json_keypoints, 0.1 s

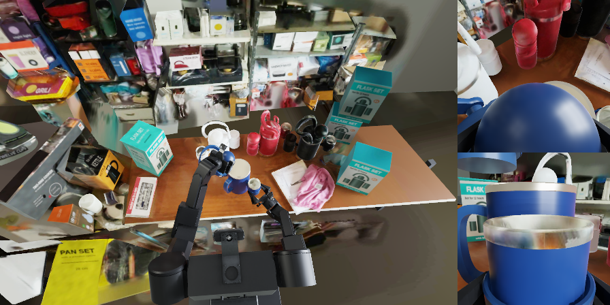R 492 -154 125, 76 61 23, 63 -78 -1, 75. L 564 -14 330, 61 -55 -56, -67 -74 0, 80. Camera -149 -5 1415, 57 -1 -82, -7 -100 -3
{"right": {"points": [400.7, -226.6, 97.3, 462.0, -116.5, 125.4, 521.7, -191.0, 124.7]}, "left": {"points": [490.5, 52.2, 397.8, 530.5, -51.4, 330.2, 597.5, 22.8, 330.0]}}

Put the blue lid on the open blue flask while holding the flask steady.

{"right": {"points": [400.6, -226.5, 97.2, 468.4, -124.4, 125.4, 515.3, -183.0, 124.8]}, "left": {"points": [501.5, -2.1, 401.1, 537.2, -104.0, 335.3, 597.3, -51.6, 335.1]}}
